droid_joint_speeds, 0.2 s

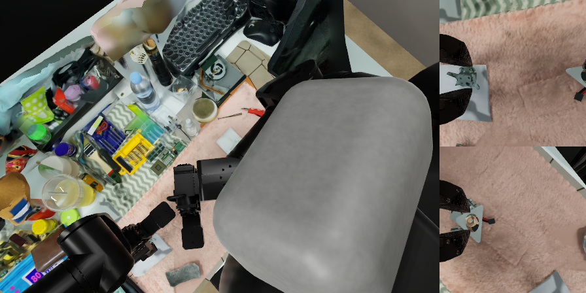R joints -43 -11 94 -108 55 43 94, 223 79 36, -1 0 -100, 59 81 0, 27. L joints -94 59 -137 -135 47 60 -4, 227 269 17, 0 1 -100, -100 2 0, 33. Camera 141 62 886, 16 -15 -97, -67 -74 0

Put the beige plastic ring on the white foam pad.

[0.01, 0.00, 0.03, 0.11, -0.07, -0.02, -0.13, 0.72, 0.05, 0.04, 0.07, -0.02, -0.06, 0.05, -0.05, 1.00]
